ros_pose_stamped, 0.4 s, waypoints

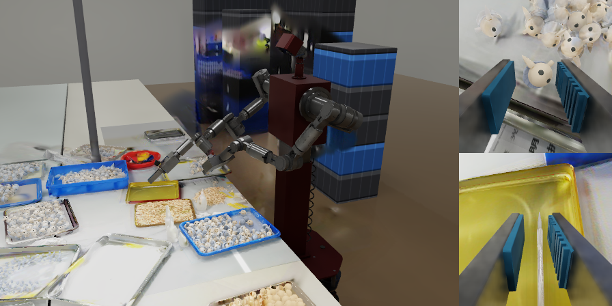R 686 -149 42, 77 2 -64, -14 -97 -20, 19. L 390 -185 35, 22 -73 -65, -93 -36 10, 33. Camera 942 1681 839, -32 -88 -34, -94 34 0
right_pose: {position: {x: 0.6857, y: -0.1488, z: 0.0418}, orientation: {x: -0.899, y: 0.110, z: -0.420, w: 0.063}}
right_gripper: {position: 0.0186}
left_pose: {position: {x: 0.3904, y: -0.1854, z: 0.0352}, orientation: {x: 0.760, y: -0.495, z: 0.321, w: 0.272}}
left_gripper: {position: 0.0333}

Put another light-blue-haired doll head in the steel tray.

right_pose: {position: {x: 0.6826, y: -0.1470, z: 0.0755}, orientation: {x: -0.899, y: 0.110, z: -0.420, w: 0.061}}
right_gripper: {position: 0.0171}
left_pose: {position: {x: 0.3894, y: -0.1847, z: 0.0725}, orientation: {x: 0.761, y: -0.493, z: 0.324, w: 0.270}}
left_gripper: {position: 0.0328}
